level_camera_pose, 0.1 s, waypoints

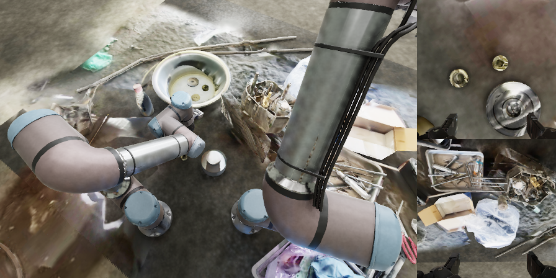R 413 328 467, 26 88 40, -82 -2 57, 87. L -117 976 537, 0 100 -1, -36 1 93, 88. Camera 1037, -2 87 48, 100 2 0
R603582367526588540418498557087 L471744384500600499464501593088

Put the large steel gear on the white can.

L474752394500600499491501600088
